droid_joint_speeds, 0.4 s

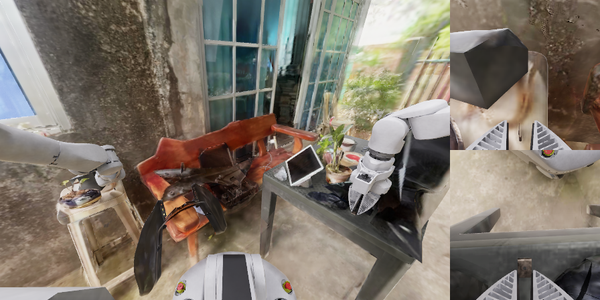R joints 47 -68 -156 -91 -2 19 60, 220 -466 57, 6 -8 -99, 81 58 0, 12. L joints -25 59 149 -86 -143 -13 42, 411 587 58, 54 50 -67, 68 -73 0, 23. Base. Camera -240 23 548, 89 1 -45, 0 -100 -2

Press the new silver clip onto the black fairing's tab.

[0.01, 0.00, 0.01, 0.00, 0.00, 0.00, 0.01, 0.95, -0.07, 0.04, 0.02, -0.08, 0.03, 0.00, 0.05, 0.80, 0.000, 0.000, 0.000]
